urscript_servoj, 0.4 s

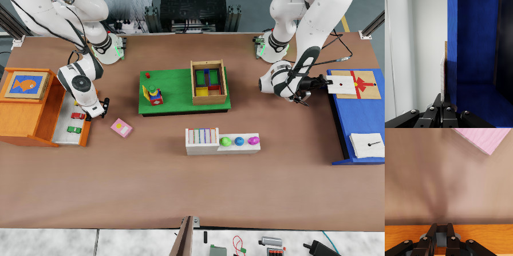R joints 2 9 1 -146 -41 148 -48, 439 -546 50, 2 -34 -94, 100 -2 2, 17. L joints 1 18 -16 -153 76 82 -83, 315 719 175, -1 100 0, 0 0 -100, 5. Camera 853 32 1049, -32 -1 -95, 0 100 -1
servoj([0.0341, 0.1636, 0.0228, -2.5425, -0.7081, 2.5809, -0.8385]) # right
rq_move(205) # right
servoj([0.0155, 0.3161, -0.2809, -2.6625, 1.3227, 1.4332, -1.4471]) # left
rq_move(242) # left

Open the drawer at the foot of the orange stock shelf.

servoj([0.0416, 0.1763, 0.0463, -2.5160, -0.6446, 2.5404, -0.8600]) # right
rq_move(112) # right
servoj([0.0203, 0.1627, -0.2973, -2.7071, 1.3076, 1.4413, -1.3209]) # left
rq_move(255) # left
